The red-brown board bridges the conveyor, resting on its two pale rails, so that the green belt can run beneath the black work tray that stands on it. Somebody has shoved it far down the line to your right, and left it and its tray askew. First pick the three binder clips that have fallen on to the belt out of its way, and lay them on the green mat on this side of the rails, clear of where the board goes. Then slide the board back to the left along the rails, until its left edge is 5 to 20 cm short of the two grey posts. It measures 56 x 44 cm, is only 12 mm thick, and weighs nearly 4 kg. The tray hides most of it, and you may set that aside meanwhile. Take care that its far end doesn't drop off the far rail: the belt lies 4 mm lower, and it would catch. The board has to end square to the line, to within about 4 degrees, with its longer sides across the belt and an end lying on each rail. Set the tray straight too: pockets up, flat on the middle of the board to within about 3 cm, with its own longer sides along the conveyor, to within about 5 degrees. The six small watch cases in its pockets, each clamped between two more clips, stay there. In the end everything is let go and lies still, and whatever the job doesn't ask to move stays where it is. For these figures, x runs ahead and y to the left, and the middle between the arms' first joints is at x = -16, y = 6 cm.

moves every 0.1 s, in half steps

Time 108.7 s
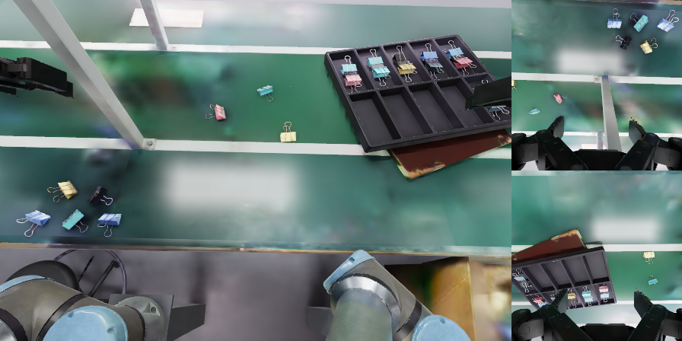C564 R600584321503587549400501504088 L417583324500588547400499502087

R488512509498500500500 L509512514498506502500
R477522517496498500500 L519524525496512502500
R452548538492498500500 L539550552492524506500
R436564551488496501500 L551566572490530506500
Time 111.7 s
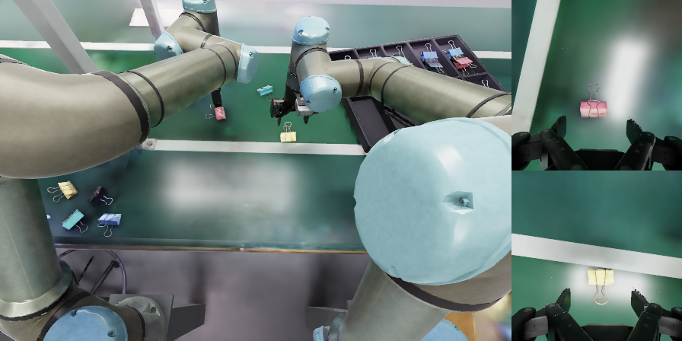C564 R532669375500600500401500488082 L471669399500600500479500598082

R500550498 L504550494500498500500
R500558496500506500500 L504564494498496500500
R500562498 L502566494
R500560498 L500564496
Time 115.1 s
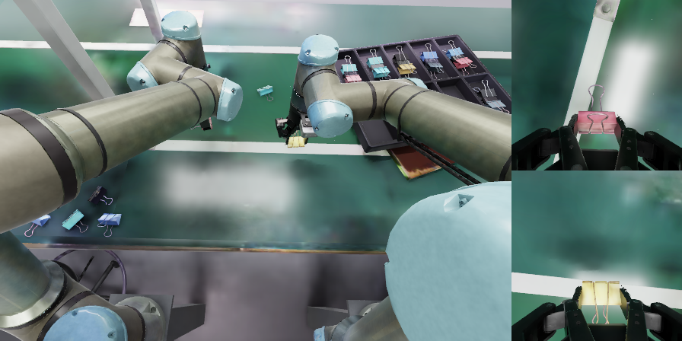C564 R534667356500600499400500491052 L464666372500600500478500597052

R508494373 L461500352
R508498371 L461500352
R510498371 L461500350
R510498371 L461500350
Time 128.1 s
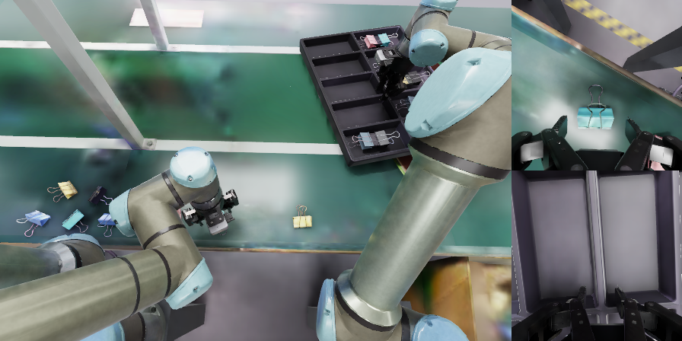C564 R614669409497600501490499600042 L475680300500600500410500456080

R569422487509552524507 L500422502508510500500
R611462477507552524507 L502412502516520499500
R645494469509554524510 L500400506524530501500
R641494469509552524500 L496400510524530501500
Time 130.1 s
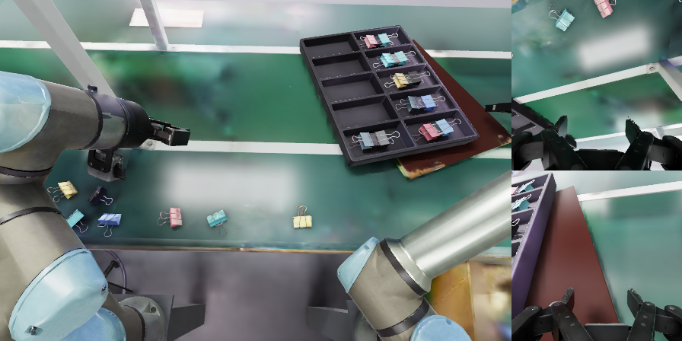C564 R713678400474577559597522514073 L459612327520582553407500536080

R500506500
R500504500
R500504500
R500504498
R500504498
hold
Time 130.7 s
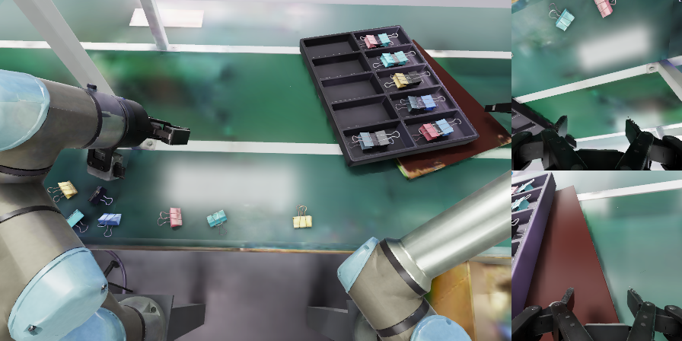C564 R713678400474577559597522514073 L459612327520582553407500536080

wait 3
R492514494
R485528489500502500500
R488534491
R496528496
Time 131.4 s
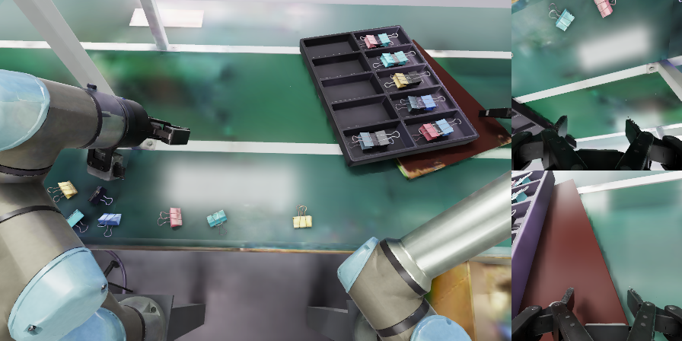C564 R711683399474577559597522513073 L459612327520582553407500536080

R502520500
R500522500
R500514500
R500512500
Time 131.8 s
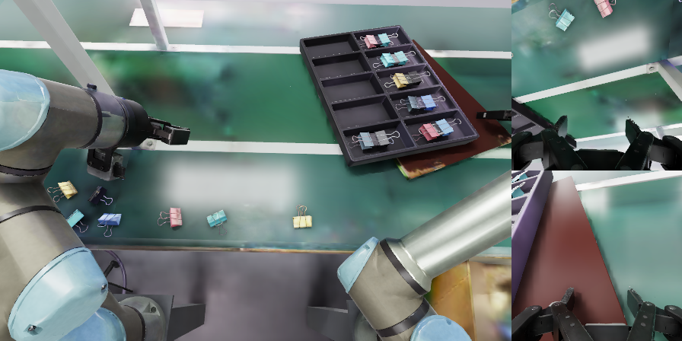C564 R711686399475577559597522513073 L459612327520582553407500536080

R498512498
R498510498
R498510498
R498510498
R498510496
R496510496
R496510496
R496510496
R490502498
R484494499
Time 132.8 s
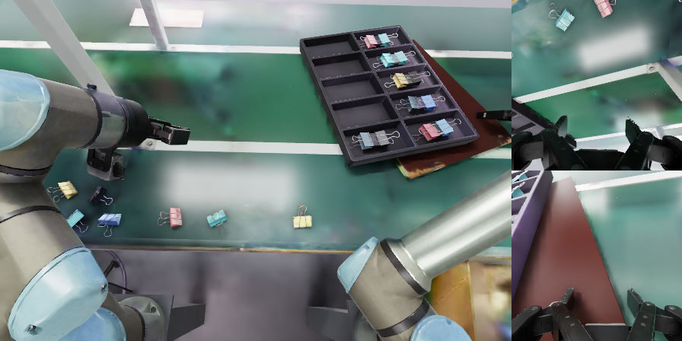C564 R711686399475576559597522513073 L459612327520582553407500536080

R474496497
R472496499
R466496498
R464494498
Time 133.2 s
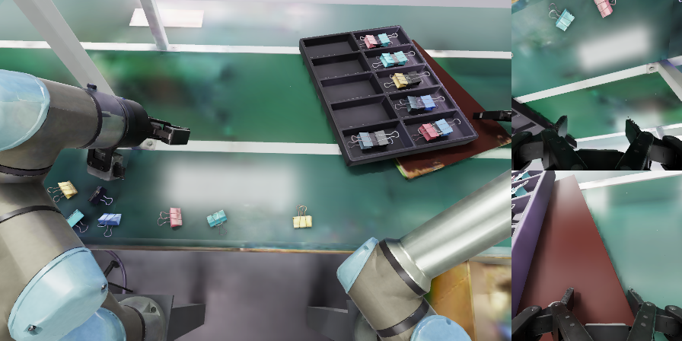C564 R709686399475577559597522512073 L459612327520582553407500536080

R476494503
R460492498
R450490498500502500500
R452488498
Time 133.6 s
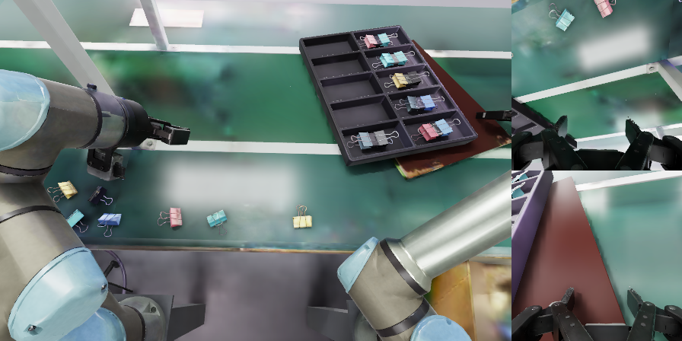C564 R709686399475576559597522512073 L459612327520582553407500536080

R500500500500500500500
R500500500
R494502498
R504500502
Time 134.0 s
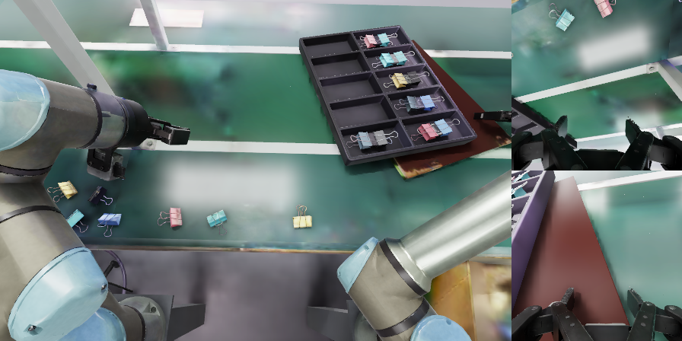C564 R709686398475576560597522513073 L459612327520582553407500536080

R514504501
R520506501
R516506499
R508506498
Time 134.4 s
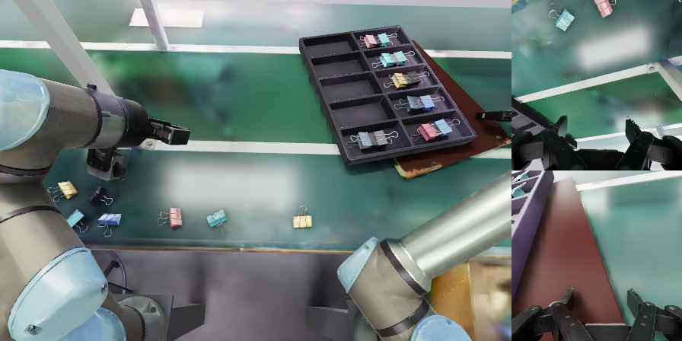C564 R710686399475576560597522513073 L459612327520582553407500536080

R512506501
R508506500
R508506500
R506506500
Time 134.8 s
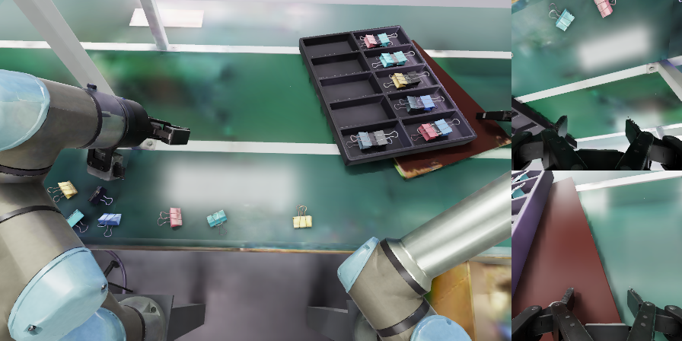C564 R711686399475576560597522513073 L459612327520582553407500536080

R508506500
R504506498
R508506502
R500506498
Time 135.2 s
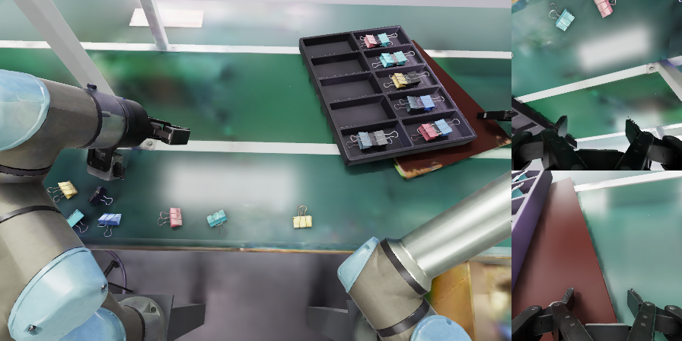C564 R712686399475576560597521513073 L459612327520582553407500536080

R500506498
R498506498
R498506498
R496504496
R492502496
R488502497
R488502497
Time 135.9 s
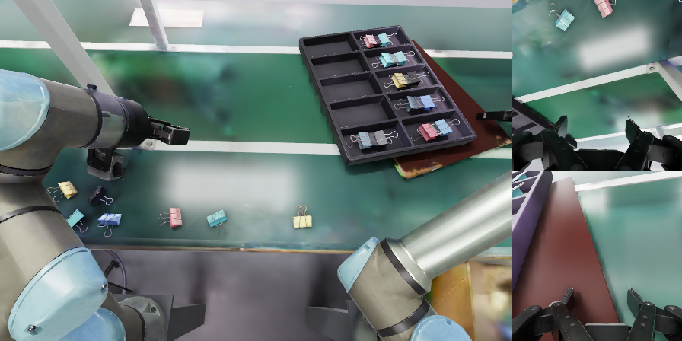C564 R711686399475576560597521513073 L459612327520582553407500536080

R486500499
R486498499
R486496499
R488494499
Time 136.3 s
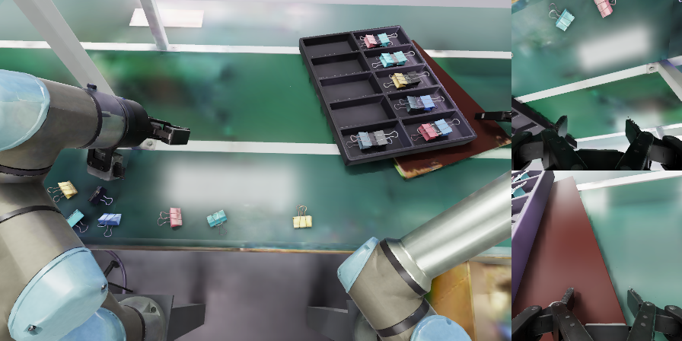C564 R709686398475576560597522513073 L459612327520582553407500536080

R488494501
R488492501
R486490501
R484488501
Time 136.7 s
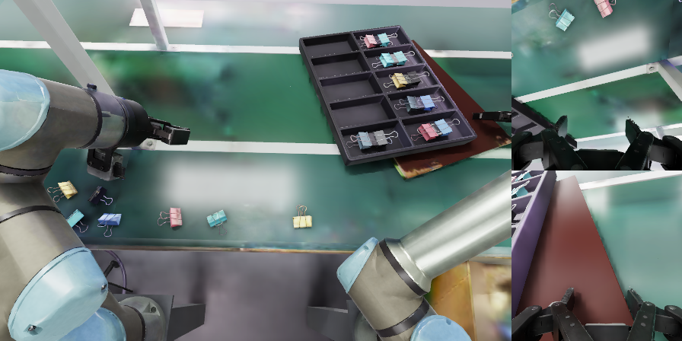C564 R707685398475577559597522513073 L459612327520582553407500536080

R482488501500502500500
R482490501
R476490503
R474490505502502500500
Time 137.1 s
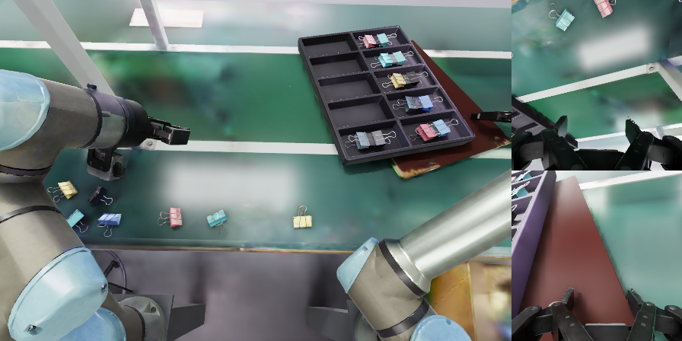C564 R705685397476577559597522511073 L459612327520582553407500536080

R468490504
R464492504
R462492504500502500500
R460492504
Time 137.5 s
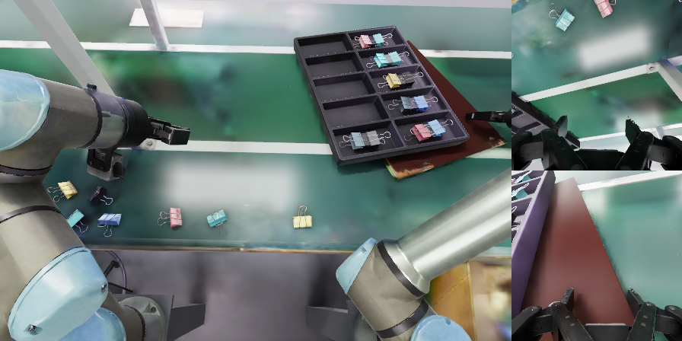C564 R699685397477576560597522509074 L459612327520582553407500536080

R462492502500504500500
R462492502
R462494504
R448492500500504500500
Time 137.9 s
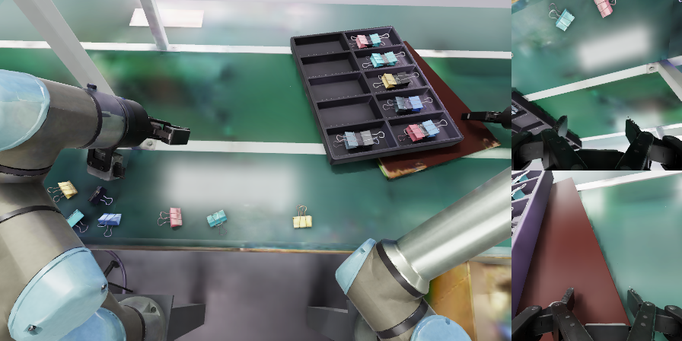C564 R696685397478577560597522508073 L459612327520582553407500536080

R444490503
R436486501500506502500
R448488506
R500500500500500500500
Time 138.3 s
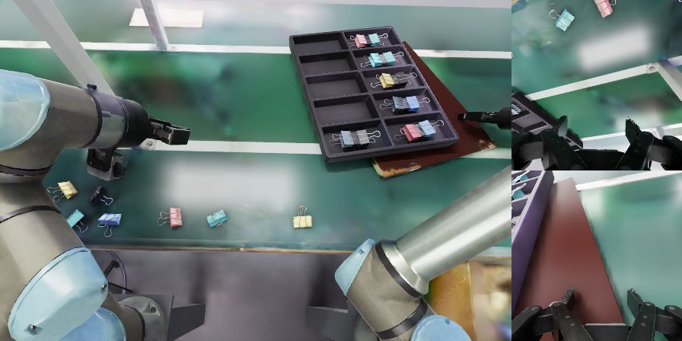C564 R692685397479577561597522506073 L459612327520582553407500536080

R500500500
R544502504
R532498504
R506500502
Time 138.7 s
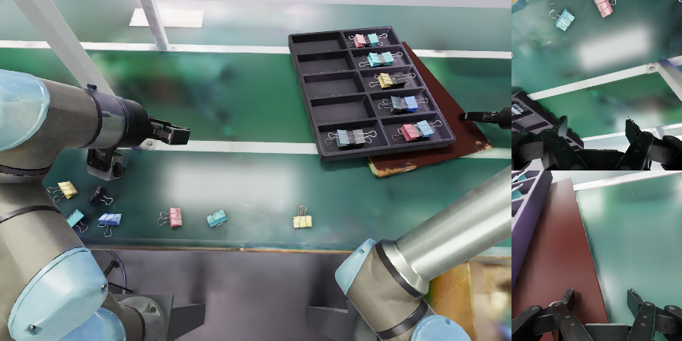C564 R695686397479577561597521507073 L459612327520582553407500536080

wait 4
R494498496
R488496493
R482496491
R482496491
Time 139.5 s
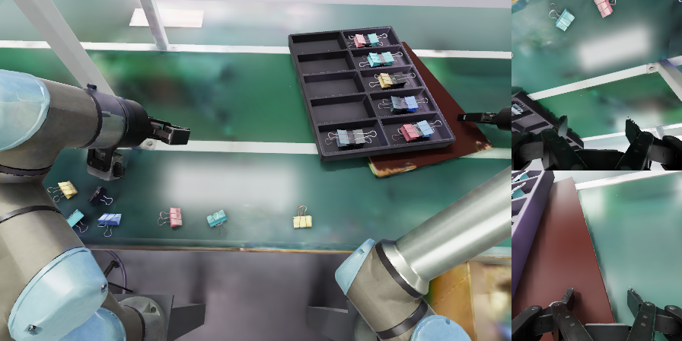C564 R693686396478577561597521508073 L459612327520582553407500536080

R484496491
R488496491500502500500
R490494490
R492492490
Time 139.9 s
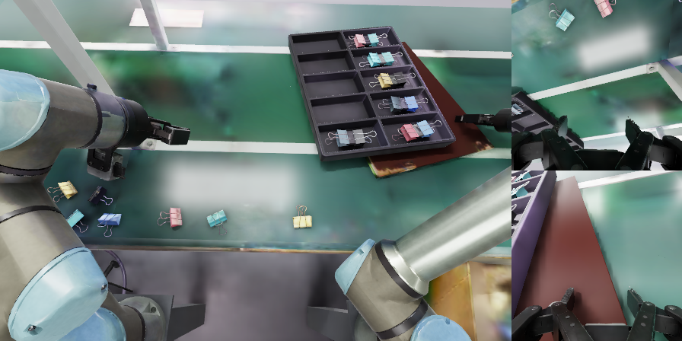C564 R690686394479577561597522507073 L459612327520582553407500536080

R492490494
R492490498
R490490500
R486490501
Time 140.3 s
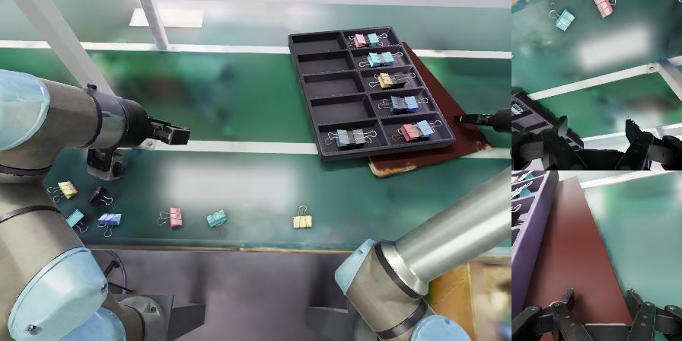C564 R689685394479577561597522507073 L459612327520582553407500536080

R486490501
R484492501
R480492503
R476492503502502500500
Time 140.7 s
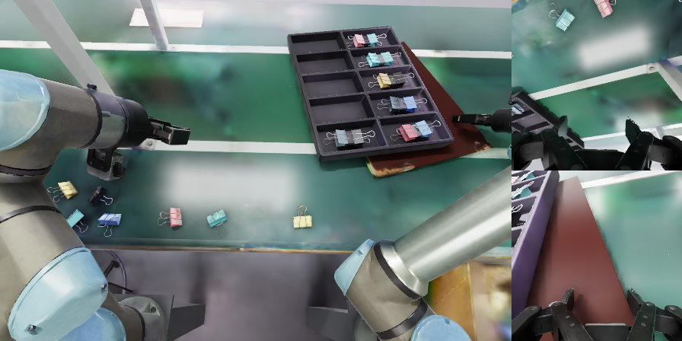C564 R687684393479577561598521506073 L459612327520582553407500536080

R474492505
R474492503
R468494506500502500500
R466494504
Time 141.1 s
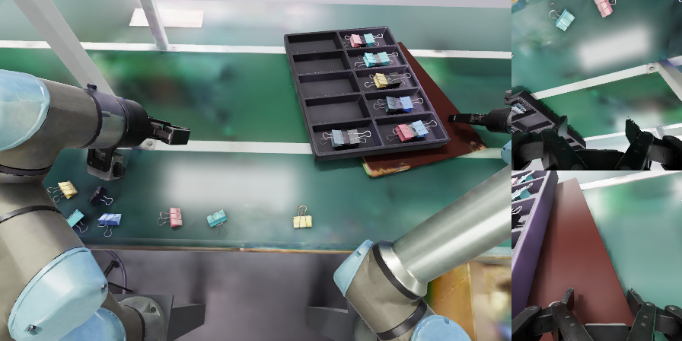C564 R683684394481577561598521505073 L459612327520582553407500536080

R460494506500504500500
R456494506
R444492505
R448490508500502500500
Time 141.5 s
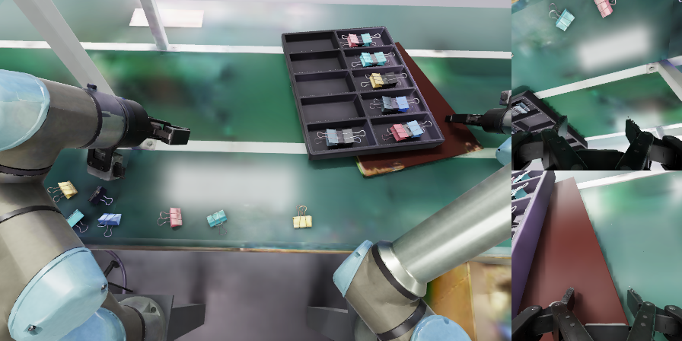C564 R679685394482577561598521503073 L459612327520582553407500536080

R428486507
R458490510502504500500
R444486509
R460494506
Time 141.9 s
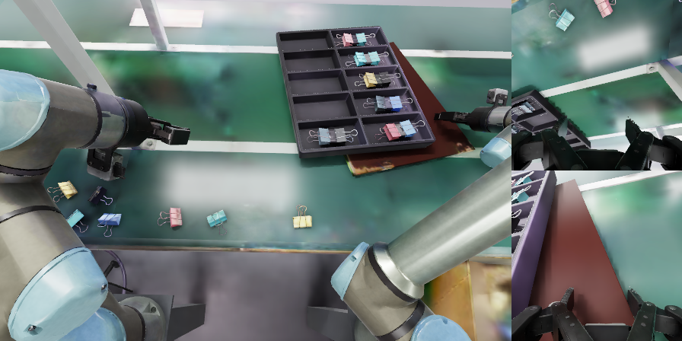C564 R671684394483577562598521500074 L459612327520582553407500536080

R460494504500502500500
R460494506
R460494506500504502500
R460494504
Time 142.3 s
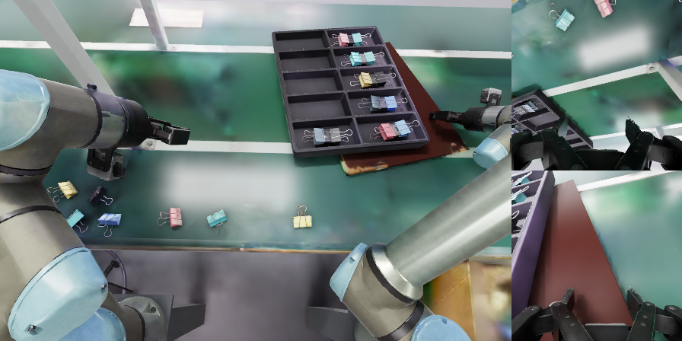C564 R666684395484577562598521498073 L459612327520582553407500536080

R446492505500504500500
R448492506
R432488505502504500500
R500500500500500500500
